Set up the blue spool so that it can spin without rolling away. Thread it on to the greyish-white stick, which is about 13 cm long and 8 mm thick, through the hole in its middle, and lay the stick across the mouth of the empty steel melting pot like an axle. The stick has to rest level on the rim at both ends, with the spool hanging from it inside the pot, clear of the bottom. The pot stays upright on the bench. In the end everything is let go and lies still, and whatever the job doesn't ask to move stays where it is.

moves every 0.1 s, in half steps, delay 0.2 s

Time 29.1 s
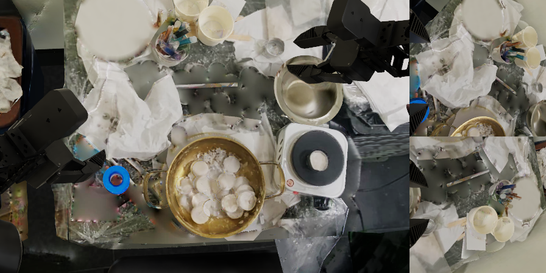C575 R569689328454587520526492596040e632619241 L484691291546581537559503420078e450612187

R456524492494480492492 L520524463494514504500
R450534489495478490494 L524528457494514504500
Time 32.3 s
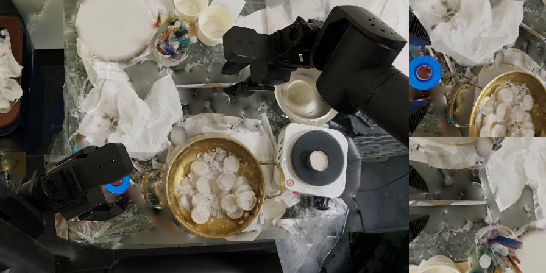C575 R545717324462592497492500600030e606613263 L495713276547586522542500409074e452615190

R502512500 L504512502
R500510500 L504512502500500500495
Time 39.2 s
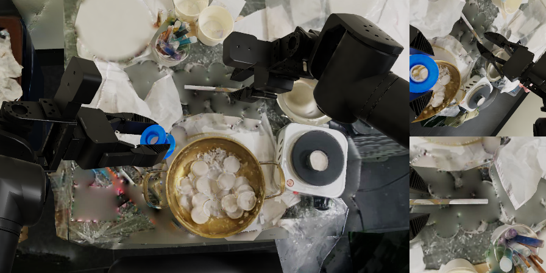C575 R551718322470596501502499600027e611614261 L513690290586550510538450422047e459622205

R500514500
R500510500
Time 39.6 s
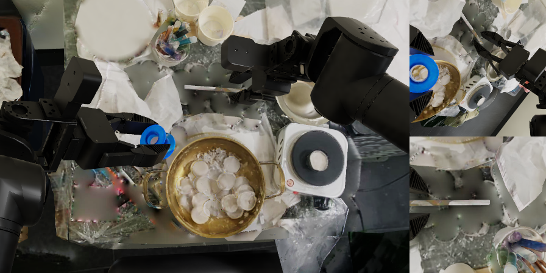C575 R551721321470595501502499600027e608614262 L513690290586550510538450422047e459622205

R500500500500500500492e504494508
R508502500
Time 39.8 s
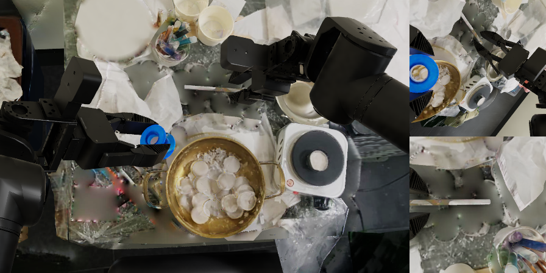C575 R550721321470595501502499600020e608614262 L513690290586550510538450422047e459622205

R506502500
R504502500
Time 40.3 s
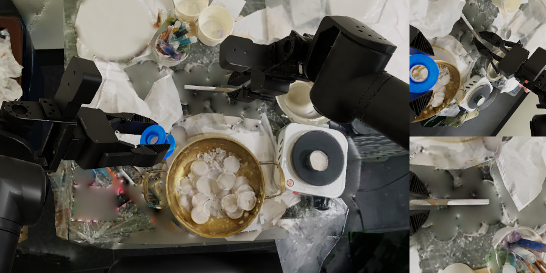C575 R550720322470596501502499600018e609613263 L513690290586550510538450422047e459622205

R504498498500500498489
R498498498500500500493
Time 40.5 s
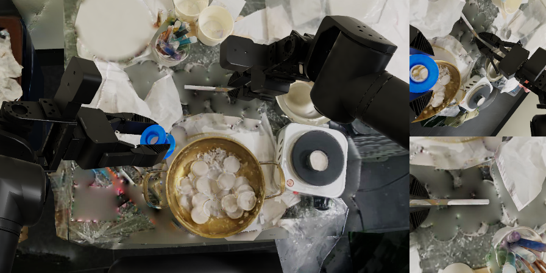C575 R551720322470595501502499600007e609613263 L513690290586550510538450422047e459622205

R498498498500500500493
R498498498500500500493
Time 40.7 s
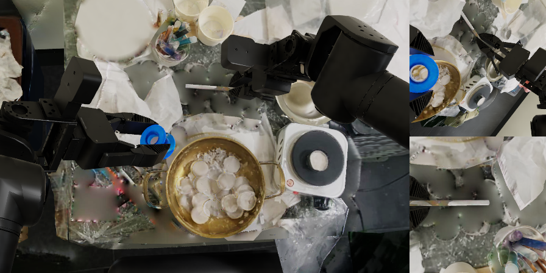C575 R551720322471596502502499600007e609613263 L513690290586550510538450422047e459622205

hold
hold
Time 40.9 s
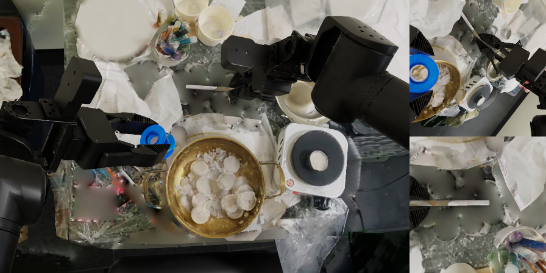C575 R551720321471596502502499600007e609613263 L513690290586550510538450422047e459622205

hold
hold
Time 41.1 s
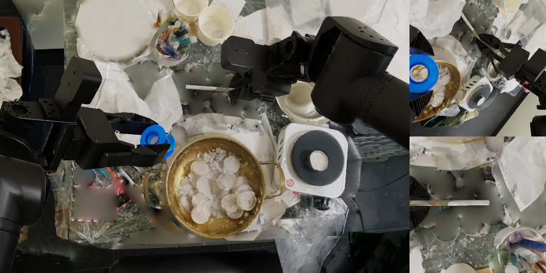C575 R551720321471596502502499600007e610613262 L513690290586550510538450422047e459622206

R498492500 L506498506500498494490
R500486500 L509494511499496490490
R504472498 L517488521493490482490
R506462498 L522484529491486474490
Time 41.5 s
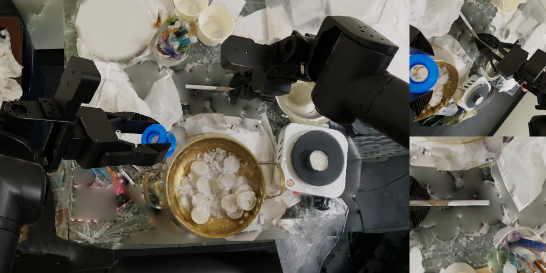C575 R551719321471596502502499600007e611613262 L514689291588547511537449423047e460623206

R508448496498500502493 L526484533492486470490
R508438494 L526482535490486469490
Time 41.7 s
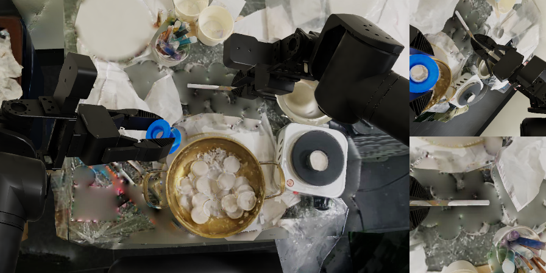C575 R552715321471596501502499600007e614613262 L517687293591539514536442426047e462624208

R514434495498498500493 L526480537490484469490
R516432493 L526482537490484469490
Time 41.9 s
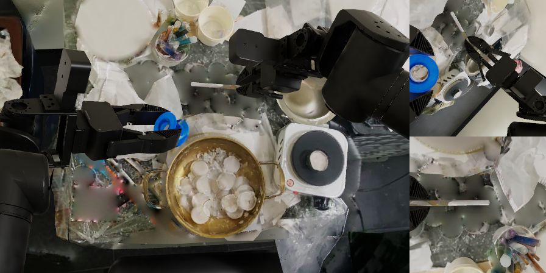C575 R554709320471596500503501600007e619612262 L520685297594529517532436430047e466625211

R522430493 L526484535490484467490
R524432491498498502493 L526482535490484467490
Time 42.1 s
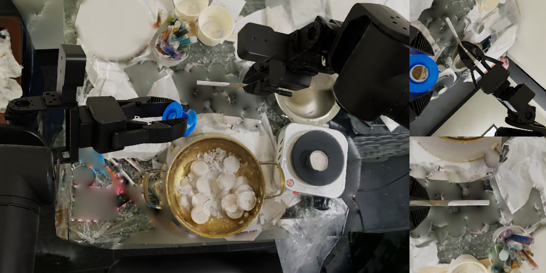C575 R555703319472596499502502600007e624611262 L523683300596518521528430434047e469627214

R524432491 L526482535490486469490e518502531
R526434493 L526482535490486469490e514500533
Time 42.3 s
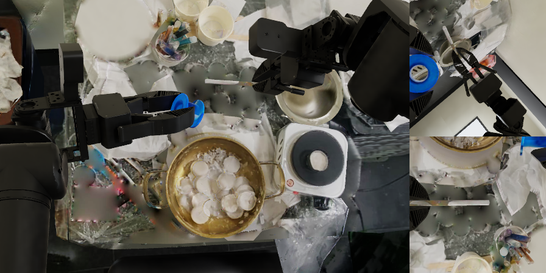C575 R558696317471596498501503600007e629609262 L525681304596508526523424439047e473627217

R512460495 L517494519495492484490
R510464497498500502493 L517494515495492486490
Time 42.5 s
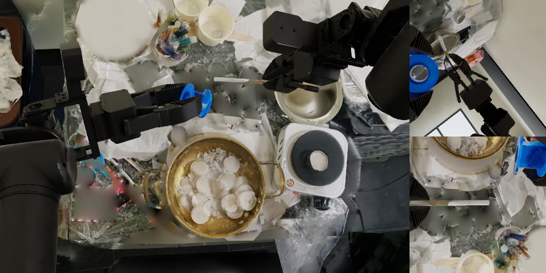C575 R562690316471596497501503600007e634607262 L528678308595497531517420442047e474628220

R514460493 L517490521493490482490
R518458501 L517490521493492480490e509498523
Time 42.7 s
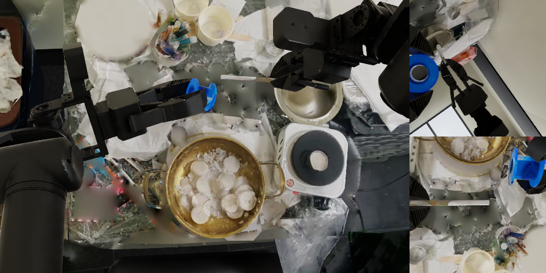C575 R562687315471596496501504600007e636605261 L529677309594494534515418444047e476628221

R506474498 L509494513497496488490e495496518
R506480498498498500493 L509500511496496492490
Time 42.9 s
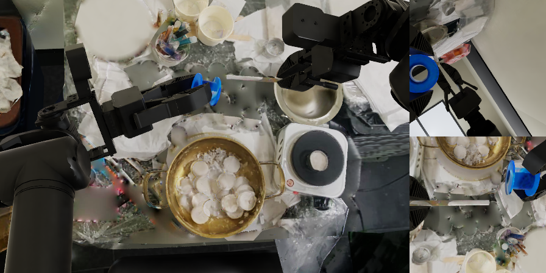C575 R565682315471596496501504600007e638604261 L531676312592486538509416447047e477628223

R508480496 L511496513495494488490
R508480500 L513494513497494488490
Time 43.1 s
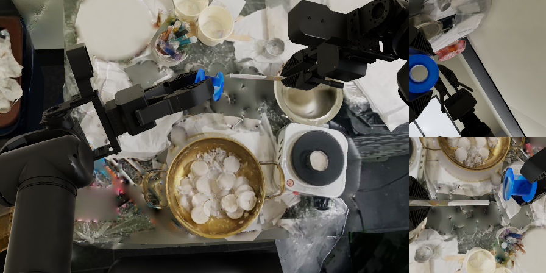C575 R565681315471596495500505600007e640603262 L532676313591485539508415448047e478628225

R504484498 L509494513497494490490
R504484498 L507494510496496492490e495498510
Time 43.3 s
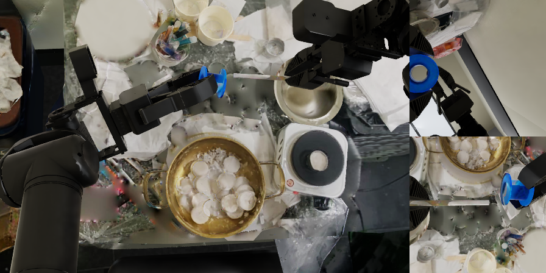C575 R566679315471596495500505600007e641602262 L533675314589481541505414449047e479628226

R504488500 L506498506498498494490e487496509
R504488500 L506502502498498496490
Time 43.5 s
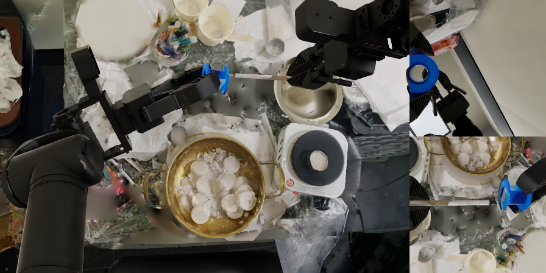C575 R566678314471596495500505600007e641602262 L534673316587478543502413450047e479628227

R506486498 L510500507496496494490
R504488500 L508498506496498494490
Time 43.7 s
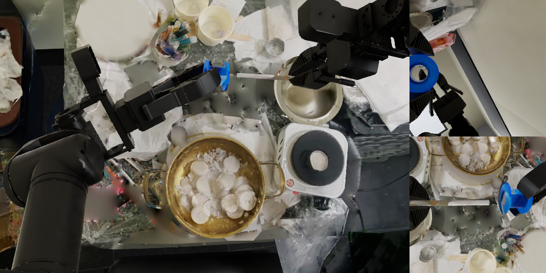C575 R567677314471596495500505600007e642601262 L534673316587477543501413450047e479627228

R500492500 L504500504
R500496500
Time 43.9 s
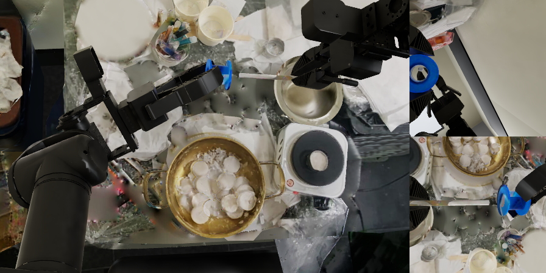C575 R567676314471596495500505600007e643601262 L535673317586475544500412452047e479627228

hold
hold
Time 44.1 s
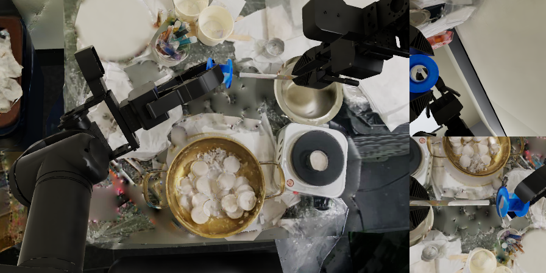C575 R567675314471596495500505600007e643601262 L535673317586475544500412452047e480627229

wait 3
R498498502 L506500498
R496498502 L510500499
R494498500 L522500499
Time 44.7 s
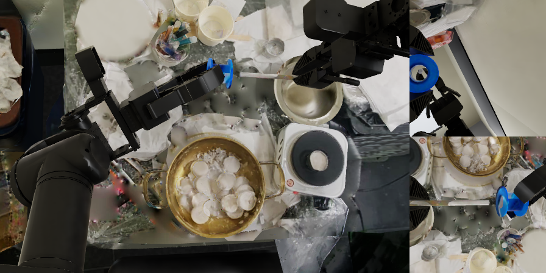C575 R567675314471596495500505600007e643601262 L535673317586475545499412452047e480627229

R490498499 L532502498
R488498499 L542502496
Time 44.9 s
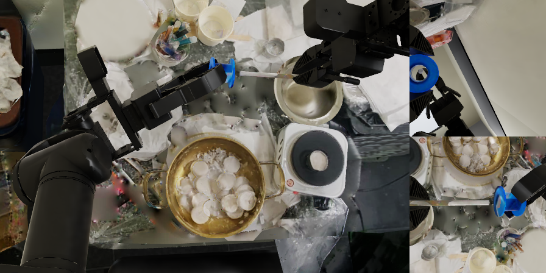C575 R567675314471596495501505600007e643601262 L537673317586475545500412452047e481627229

R486500499 L546502496e506500500
R488502499 L546502496e504500502
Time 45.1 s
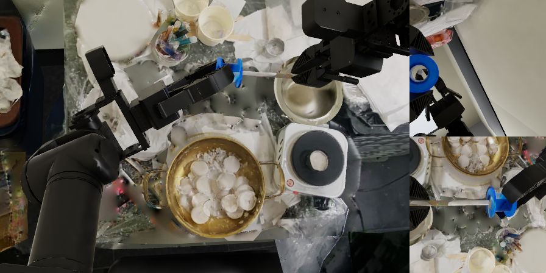C575 R566674314471596495500505600007e642601262 L541673317586475545499412452047e482628229

R490502499 L540506492
R492502500 L530502498
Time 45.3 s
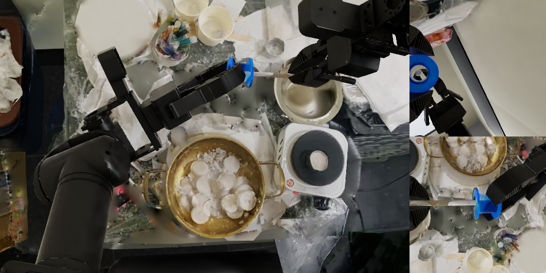C575 R565674314471595495500505600007e641601263 L546673317586475545499412452047e483628229

R494502502 L524500499
R494502502 L520502499
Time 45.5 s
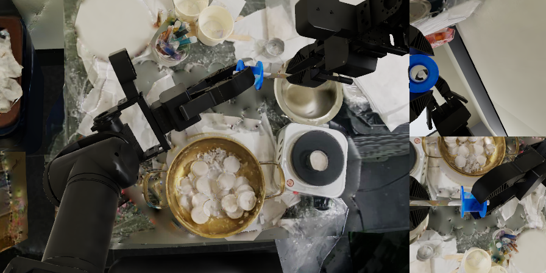C575 R564674314471595495500505600007e641601263 L549673317586475545499412452047e484628229

R496500500 L520502499e496498508
R494500500 L518504499e491498510
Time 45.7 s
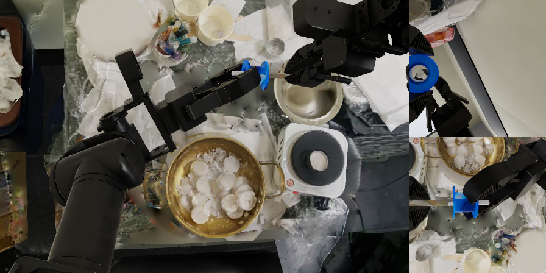C575 R564674314471595495500505600007e640601263 L551673317586475545499412452047e485628229

R494500500 L516506495
R494502500 L510504497
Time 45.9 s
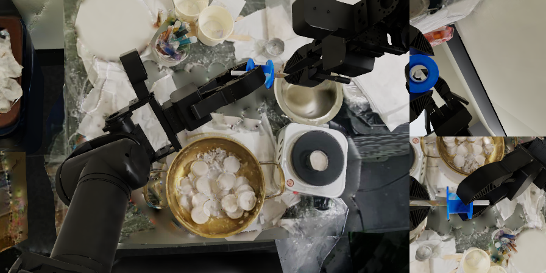C575 R563674314471596495501505600007e640602263 L552673317586474545499412452047e485628230

L508504500
L508508500
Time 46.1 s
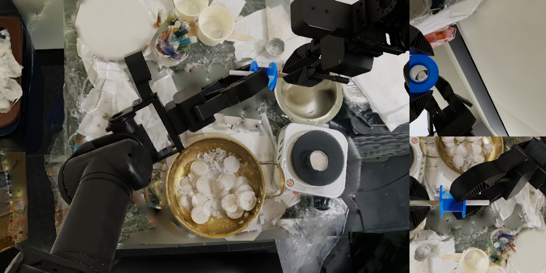C575 R563674314471596495500505600007e640602263 L553673317586475545499412452047e485628231

L506506498502500500526
L502502498500500500526
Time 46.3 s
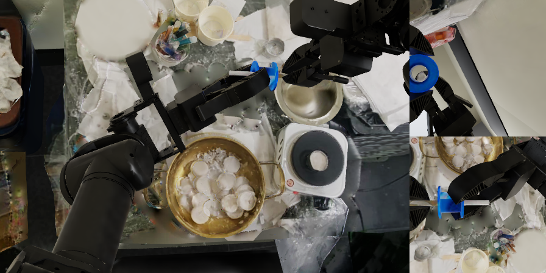C575 R563674314471595495500505600007e639602263 L554674317586475545499412452047e486627231

L502502498500500500523e490498503
L500502498500500500511e490498503
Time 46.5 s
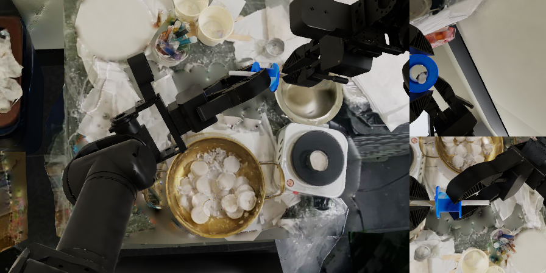C575 R563675314471596495500505600007e639602263 L554674317586474545499413451061e486627232

L502506496
hold
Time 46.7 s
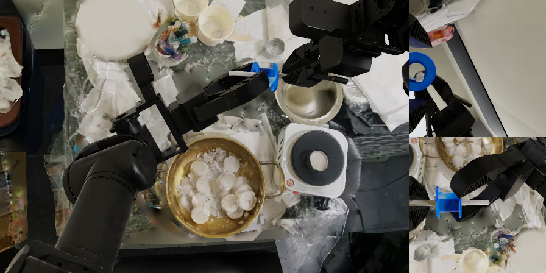C575 R563675314471596495500505600007e639602263 L554674317585474545499413451071e485627232

hold
hold
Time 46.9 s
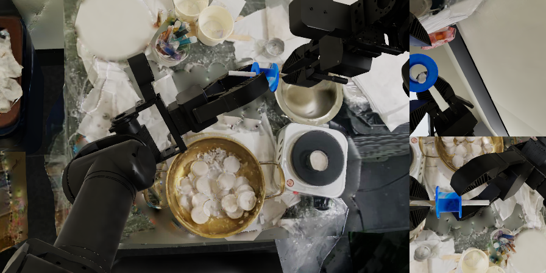C575 R563675314471596495500505600007e639602263 L554674317586474545499413451072e485627232

hold
hold
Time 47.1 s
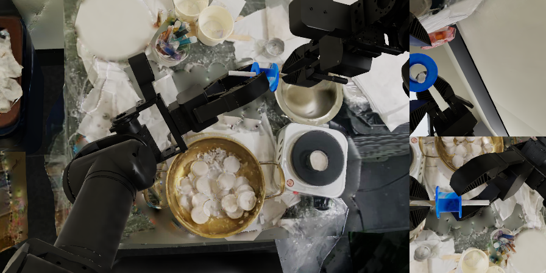C575 R563675314471596495500505600007e639602263 L555674317586474545499413451072e485627232

hold
hold
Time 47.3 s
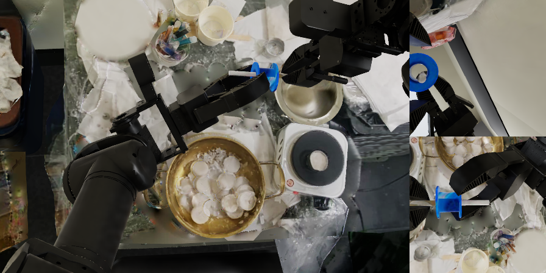C575 R563675314471596495500505600007e639602263 L555674317586474545499413451072e485627232

L490502497
L482502497
L460502492
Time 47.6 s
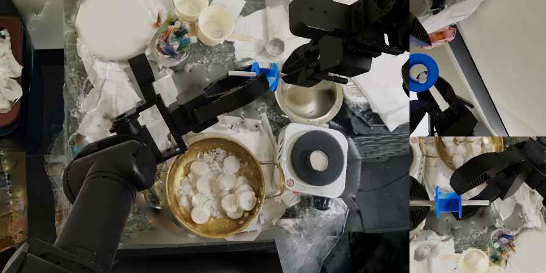C575 R563675314471596495500505600007e639602263 L554675317586475545499413451072e484627232

L445502487
R504504500500502500493 L435504485
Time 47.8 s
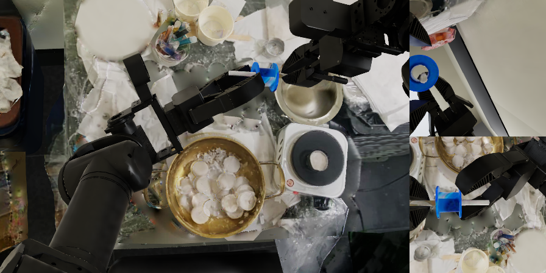C575 R563675314471596495500505600007e639602263 L551674316586474545499413451072e482627231

R510508501500504500493 L437504485
R530524500500512500493 L451502487
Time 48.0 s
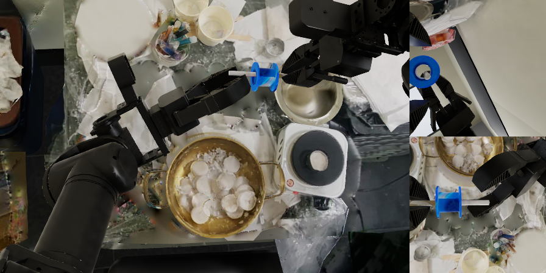C575 R563675314471596496501505600007e639602263 L544675315586475545500413451072e479627230

R548538501502520500493 L466502490e472496497
R558546497500524500493 L486500493
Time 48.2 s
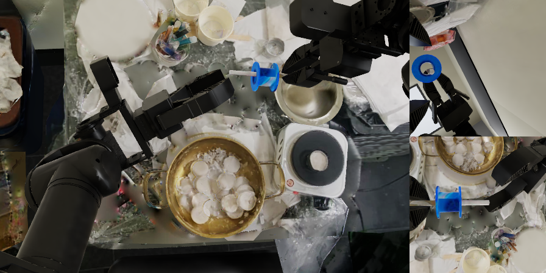C575 R565676315471596498504504600007e640603261 L538675314586475545500413451072e476627229

R558546497500524500493 L500502496
R556542499502522500493
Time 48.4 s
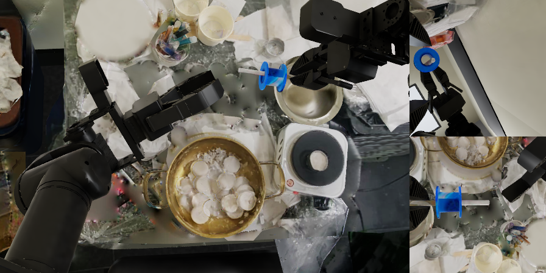C575 R570681315470596501512503599007e642605258 L536676313586475545500412452072e474626229

R558542497502520500493
R556542499502520500493
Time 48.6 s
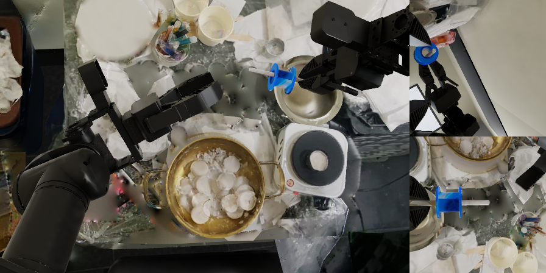C575 R576686315471596504521502598007e644606253 L536676313586475545500413452072e474626229

R554538501500518498493
R534524498500512500493
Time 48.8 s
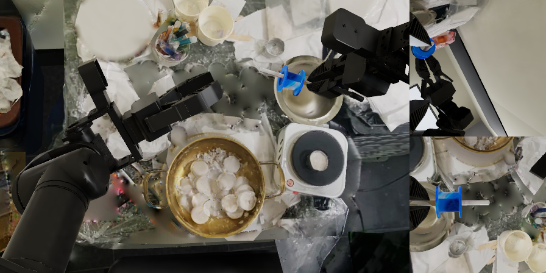C575 R582690316471596508528501596007e646607250 L536676313586475545500413452072e474626229

R528518501500508500493
R528518501500506500493
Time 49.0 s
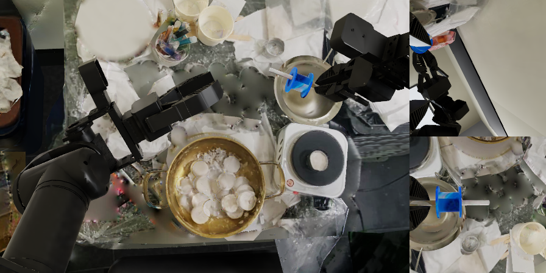C575 R586693316472596509532500595007e647608247 L536676313586475545500413452072e474626229

R530518502500508500493
R524516499500506500493
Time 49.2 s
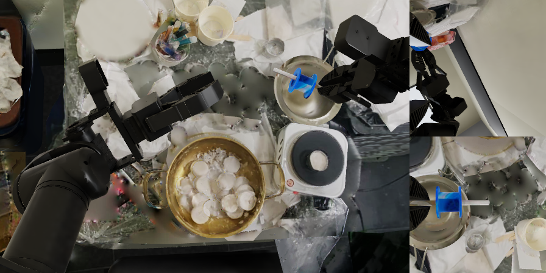C575 R588694316472596510534500594007e647608246 L536675313586475545499413452072e474626229

R518512499
R516508501500504500493 Le490496503
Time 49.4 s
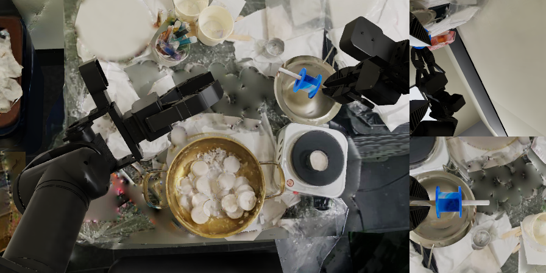C575 R590696316473596511536500593007e648609245 L536675313586475545499413451072e474626229

R514508501 Le490496503
R514508499 L500504496
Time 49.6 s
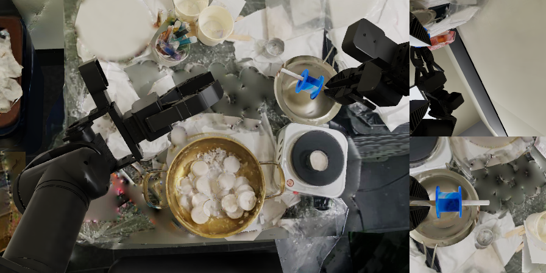C575 R592697316473596511537500593007e648609245 L536675313585474545499413451072e473626229

R514508499500502500493
R514506501
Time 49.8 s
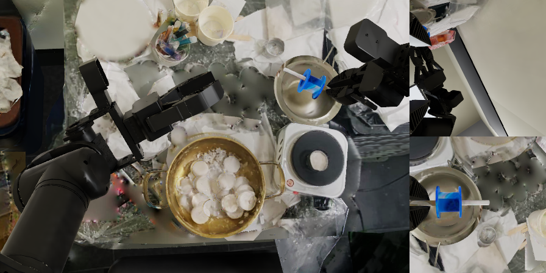C575 R593698316473596511538500593007e648609244 L536675313586475544499413451072e473626230

R506504500
R504502500
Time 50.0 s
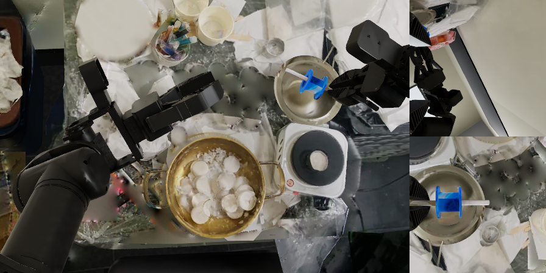C575 R594698316473596512538500592007e648609244 L536675313586474545499413451072e473626230

hold
hold
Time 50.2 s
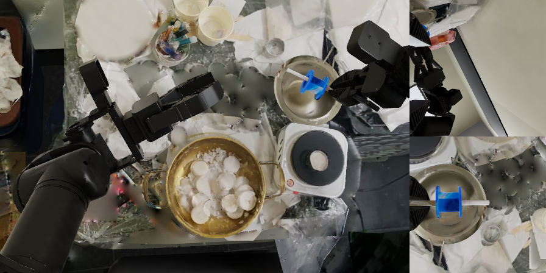C575 R594699317473596512539500592007e648609244 L536675313586475545499412452072e473626230

hold
hold
